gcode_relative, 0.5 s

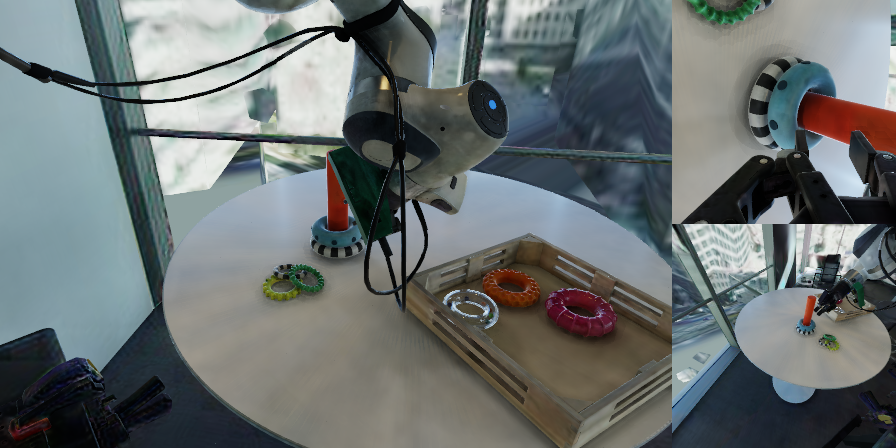R 670 92 104, 8 73 -68, 6 67 74, 37. Camera 203 -438 458, 55 69 -48, 78 -63 0

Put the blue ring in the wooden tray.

G91 G1 X0.3 Y6.2 Z-14.1 A0.1 B0.1 C0.0 S37.6
